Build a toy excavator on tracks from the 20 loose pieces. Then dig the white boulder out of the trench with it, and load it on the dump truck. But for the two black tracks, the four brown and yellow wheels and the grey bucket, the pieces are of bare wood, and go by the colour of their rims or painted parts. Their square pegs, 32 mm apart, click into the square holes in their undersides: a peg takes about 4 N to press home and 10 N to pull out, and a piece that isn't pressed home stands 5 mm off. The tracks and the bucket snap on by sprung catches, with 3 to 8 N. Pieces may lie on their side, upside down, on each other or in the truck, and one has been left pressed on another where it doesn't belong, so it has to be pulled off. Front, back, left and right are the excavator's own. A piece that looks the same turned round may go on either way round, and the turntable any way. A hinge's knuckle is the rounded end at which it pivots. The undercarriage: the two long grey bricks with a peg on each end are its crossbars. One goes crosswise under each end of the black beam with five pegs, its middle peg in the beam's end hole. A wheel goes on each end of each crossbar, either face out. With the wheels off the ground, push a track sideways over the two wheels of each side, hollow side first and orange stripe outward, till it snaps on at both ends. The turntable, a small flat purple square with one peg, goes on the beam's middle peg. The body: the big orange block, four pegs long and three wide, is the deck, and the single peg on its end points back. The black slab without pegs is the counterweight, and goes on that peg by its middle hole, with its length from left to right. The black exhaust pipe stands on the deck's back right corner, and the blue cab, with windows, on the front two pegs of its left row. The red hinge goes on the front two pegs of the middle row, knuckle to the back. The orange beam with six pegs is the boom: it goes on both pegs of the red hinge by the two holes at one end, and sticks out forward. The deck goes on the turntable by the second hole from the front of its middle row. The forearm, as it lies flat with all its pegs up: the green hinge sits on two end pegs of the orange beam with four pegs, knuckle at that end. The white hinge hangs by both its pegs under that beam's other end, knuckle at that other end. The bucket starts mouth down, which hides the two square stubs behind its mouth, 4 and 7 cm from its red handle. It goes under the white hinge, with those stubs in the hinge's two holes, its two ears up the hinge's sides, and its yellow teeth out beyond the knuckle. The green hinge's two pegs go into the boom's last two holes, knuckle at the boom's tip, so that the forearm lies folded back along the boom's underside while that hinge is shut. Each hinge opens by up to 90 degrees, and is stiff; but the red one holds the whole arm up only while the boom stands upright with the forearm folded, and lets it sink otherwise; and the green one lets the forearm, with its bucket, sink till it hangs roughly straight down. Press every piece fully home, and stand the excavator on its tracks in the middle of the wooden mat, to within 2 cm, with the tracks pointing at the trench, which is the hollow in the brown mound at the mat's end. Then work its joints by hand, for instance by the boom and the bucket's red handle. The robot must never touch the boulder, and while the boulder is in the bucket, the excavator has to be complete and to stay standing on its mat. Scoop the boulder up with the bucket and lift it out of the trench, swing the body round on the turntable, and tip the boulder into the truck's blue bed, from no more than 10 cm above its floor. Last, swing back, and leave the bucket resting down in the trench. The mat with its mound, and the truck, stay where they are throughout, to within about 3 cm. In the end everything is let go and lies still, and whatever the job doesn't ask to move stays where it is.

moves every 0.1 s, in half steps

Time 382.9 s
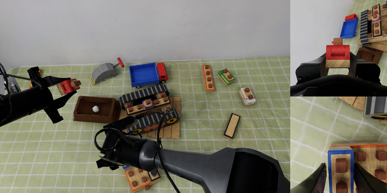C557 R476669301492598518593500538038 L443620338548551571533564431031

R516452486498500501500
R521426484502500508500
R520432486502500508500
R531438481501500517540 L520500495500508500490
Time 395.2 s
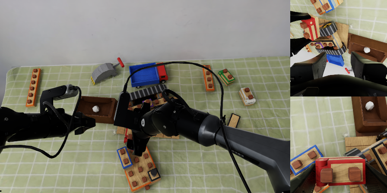C557 R482652314455587519515487598063 L452637317546579541411543517045

R501528464487456477490 L449528504520530539500
R502524462486456480490 L450526501518530538500
R502522462485454483490 L450526501518530538500
R501518460486454484490 L450526501516530539500
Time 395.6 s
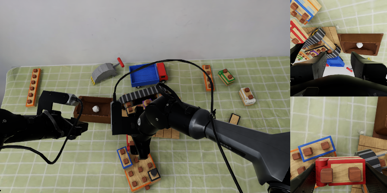C557 R482655310462592504489491599063 L446640317538583542410523536045

R502516462486456489490 L452526500515528537500
R501512469488468493490 L462520500511520528500
R501508473489476494490 L469518499508518523500
R499504478489482496490 L471516498507516521500
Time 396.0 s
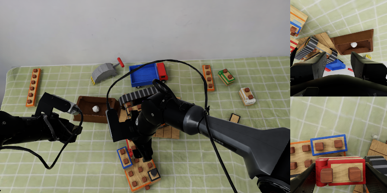C557 R483657307466594495472495596063 L441642317532585542413508549045

R499504478489484496490 L471516498506516522500
R500502480490486498490 L471516498506514522500
R499502483492490497490 L478512499505510515500
R499508483492492497490 L482510500502504510500
